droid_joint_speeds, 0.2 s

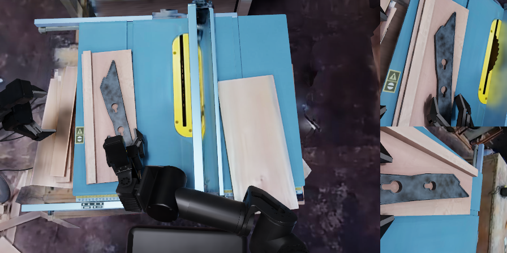R joints -37 0 77 -86 -66 21 -66, 427 197 36, 78 26 -57, 31 -95 0, 70. L joints -28 71 -30 -96 23 27 -68, 464 373 131, 20 -54 -82, -94 -34 -1, 100. Camera 247 -4 1010, 22 1 -98, 4 -100 0

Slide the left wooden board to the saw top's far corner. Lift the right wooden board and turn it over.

[-0.02, -0.03, -0.03, -0.13, -0.06, 0.08, -0.09, 0.34, 0.00, 0.00, 0.00, 0.00, 0.00, 0.00, 0.00, 0.06]
